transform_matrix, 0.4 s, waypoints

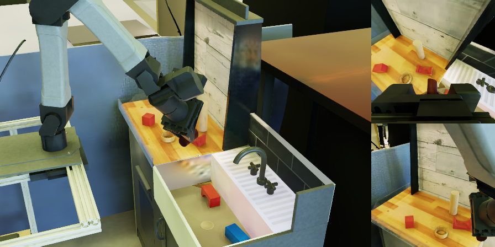R 329 -66 153, 60 39 -70, 56 -83 1, 25. Camera -40 -1031 761, 31 82 -48, 93 -36 0
matrix: 0.575 0.560 0.596 0.329 0.398 -0.828 0.395 -0.066 0.715 0.010 -0.699 0.153; gripper: 0.025

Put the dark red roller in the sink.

matrix: 0.691 0.206 0.693 0.328 0.149 -0.978 0.143 -0.184 0.707 0.005 -0.707 0.117; gripper: 0.000
